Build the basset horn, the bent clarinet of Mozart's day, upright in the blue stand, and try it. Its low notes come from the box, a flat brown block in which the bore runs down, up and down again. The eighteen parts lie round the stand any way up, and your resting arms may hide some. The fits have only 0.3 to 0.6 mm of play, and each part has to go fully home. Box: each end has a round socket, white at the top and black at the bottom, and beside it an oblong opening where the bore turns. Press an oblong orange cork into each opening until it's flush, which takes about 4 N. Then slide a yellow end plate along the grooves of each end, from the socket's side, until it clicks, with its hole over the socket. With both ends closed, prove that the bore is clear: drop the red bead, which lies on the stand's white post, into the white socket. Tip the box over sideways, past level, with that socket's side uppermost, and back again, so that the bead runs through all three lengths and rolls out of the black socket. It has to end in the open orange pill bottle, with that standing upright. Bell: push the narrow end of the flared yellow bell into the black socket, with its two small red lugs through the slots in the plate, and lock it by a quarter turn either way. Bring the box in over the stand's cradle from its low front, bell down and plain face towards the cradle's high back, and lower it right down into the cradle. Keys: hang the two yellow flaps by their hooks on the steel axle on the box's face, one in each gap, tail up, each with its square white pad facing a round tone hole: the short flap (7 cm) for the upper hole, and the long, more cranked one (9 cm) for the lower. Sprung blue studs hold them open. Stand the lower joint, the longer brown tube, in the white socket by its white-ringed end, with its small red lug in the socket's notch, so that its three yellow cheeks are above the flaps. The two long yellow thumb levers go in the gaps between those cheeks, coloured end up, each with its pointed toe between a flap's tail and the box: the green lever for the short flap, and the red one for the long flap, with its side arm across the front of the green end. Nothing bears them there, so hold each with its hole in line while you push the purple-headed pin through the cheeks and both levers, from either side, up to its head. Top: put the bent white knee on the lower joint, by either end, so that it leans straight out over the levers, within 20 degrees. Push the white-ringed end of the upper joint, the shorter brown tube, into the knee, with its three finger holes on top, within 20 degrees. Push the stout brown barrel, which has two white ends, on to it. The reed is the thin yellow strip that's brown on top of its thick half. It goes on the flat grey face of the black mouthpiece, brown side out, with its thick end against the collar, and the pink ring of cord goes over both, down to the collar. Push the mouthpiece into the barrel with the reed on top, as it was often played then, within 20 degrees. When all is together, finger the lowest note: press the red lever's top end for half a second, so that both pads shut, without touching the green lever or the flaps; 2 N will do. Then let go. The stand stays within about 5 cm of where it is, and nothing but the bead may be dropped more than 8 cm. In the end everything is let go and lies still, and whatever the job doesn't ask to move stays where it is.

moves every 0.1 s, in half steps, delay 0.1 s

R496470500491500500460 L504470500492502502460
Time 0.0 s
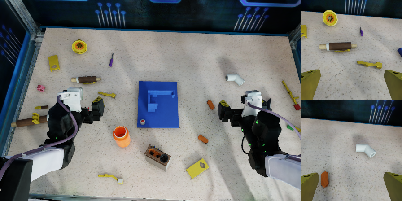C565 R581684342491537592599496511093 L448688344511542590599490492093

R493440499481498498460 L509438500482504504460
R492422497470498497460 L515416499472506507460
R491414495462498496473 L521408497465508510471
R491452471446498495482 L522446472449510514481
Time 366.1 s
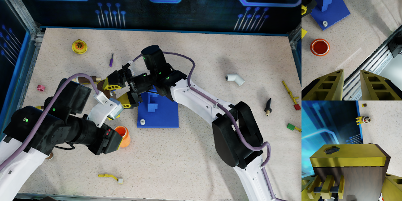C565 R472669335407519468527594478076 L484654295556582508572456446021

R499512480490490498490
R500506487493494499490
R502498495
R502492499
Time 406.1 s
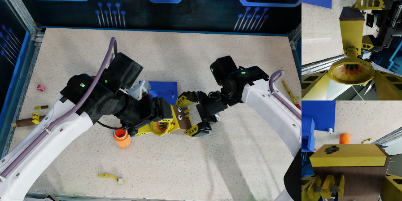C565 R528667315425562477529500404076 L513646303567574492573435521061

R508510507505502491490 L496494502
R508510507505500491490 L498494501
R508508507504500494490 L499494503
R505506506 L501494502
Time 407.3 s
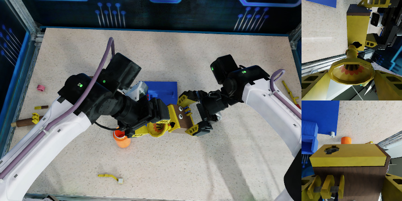C565 R529668317427565479528501404076 L511646302565575492575437522061

R498502496 L509496505
R498502496 L508496503
L504498500
hold
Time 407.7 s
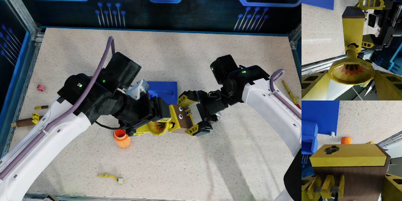C565 R529668317427565479528501404076 L512646303567574493574436521061

hold
hold
hold
L503502496
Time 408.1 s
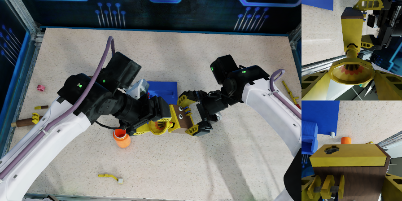C565 R529668317427565479528501404076 L512645304567574494573436521061

L505504496
L505506497
L505508497
L508512498
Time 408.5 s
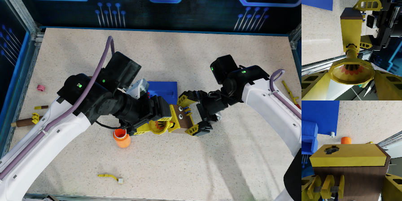C565 R529668317427565479528501404076 L512645304567574494573435522061

L510516497
L507518497
L505518496
L501520497
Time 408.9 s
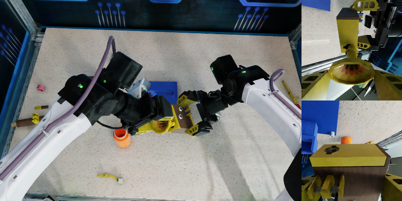C565 R529668316427565479528501404076 L513645304568573495572434521061

L500520496
L500520496
L500520496
L500518496
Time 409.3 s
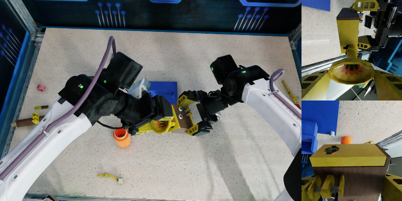C565 R529668316427565479528501404076 L513645304568573495572434521061

L500516496
L500514496
L500512496
R500496500 L499510498
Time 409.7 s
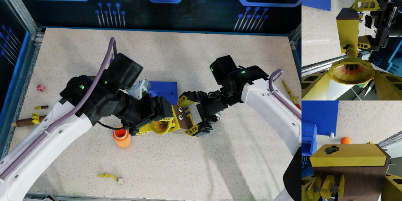C565 R529669316427565478529500404076 L513646304568573494572434521061

R500496500 L499508498
R498494501 L499508498
R498494501 L499508498
R498494501 L499508498
R498494501 L499506498
R498494501 L499506498
R498494501 L497506499
R498494501 L497506499
R498494501 L499506498
R498494501 L499506498
R498494501 L497506499
R498496501 L492500497
R498496501 L486492498
R498496501 L482488495
R498496501 L480482494
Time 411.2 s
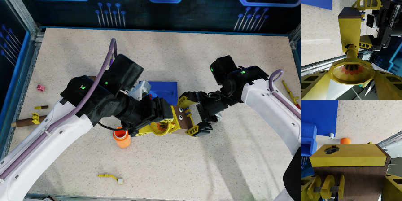C565 R529669316427565478529500404076 L513647303567574494573436521061

L484478499
L484478499
L485480496
L485480496
L485478496
L485480496
L487480495
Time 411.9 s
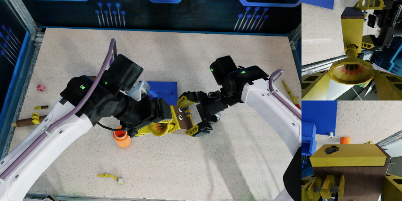C565 R529669316427564478529500404076 L512647303566574493574436521061

L490480494
L494482496
R504502503 L504476505507500492490
R504504503505500496490 L511472513511500490490
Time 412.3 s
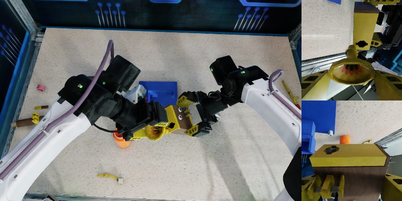C565 R529668316426563477529499404076 L509648300563577489576440525061

R504504503505500496490 L511476514511500490490
R504504503 L511482514509500491490
R504504503 L510492511505500493490
R504504503 L509494509504500494490
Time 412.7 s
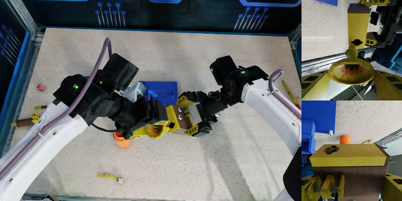C565 R529668316426563477529499404076 L510645301565575492575438523061

R504504503 L507496505
R504502503 L505498502
R504502503
hold
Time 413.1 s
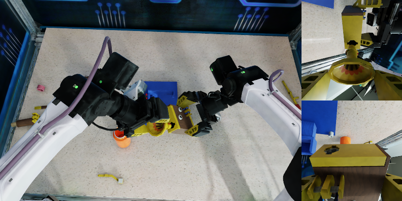C565 R529669316427564478528500404076 L511644302567574493573435521061

L499504498
L499504498
L499504498
L499504498
L499504498
L499504498
L499504498
L502506499
L507508501
L510512502
L511514504
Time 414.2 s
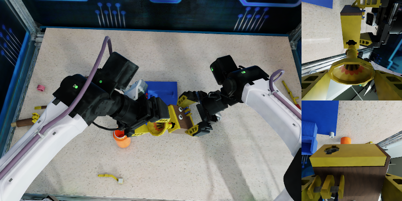C565 R529669316427565479528500404076 L511644302568573493573435521061

L510518502
L510520502
L509522500
L509524500
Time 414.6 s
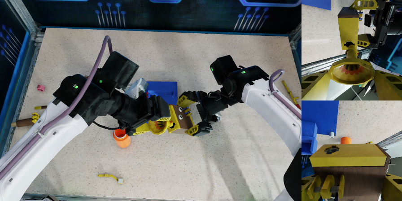C565 R529669316427565479528500404076 L512643303569573495572434521061

L511526499
L513530500495502504490
L511528499495502504490
L510526497496502506490
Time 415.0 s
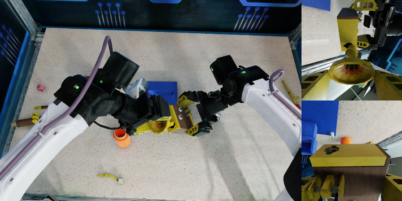C565 R529669316427565479528500404076 L512644304569572495571433521061

L510526497496502506490
L510526497495500507490
L508526498495500507490
L506526499495500507490
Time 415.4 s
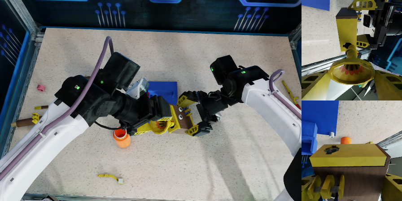C565 R529669316427565479528500404076 L513644303569572495571433520061

L505526502496500506490
L502524504496500506490
L500516504
L499508503
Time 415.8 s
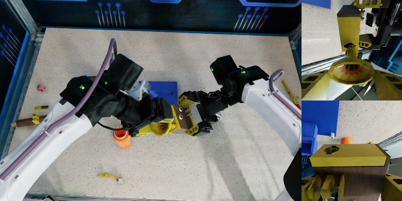C565 R530669316428566479528501404076 L513646303568573493572434521061

R496496497 L499508503
R496496497 L499506503
R496496497 L498506501
R497496499 L498504501
R496496497
R496496497
R496496497 L500504500
R497496499
R497496499
R497496499
R496496497
R496496497
R497496499
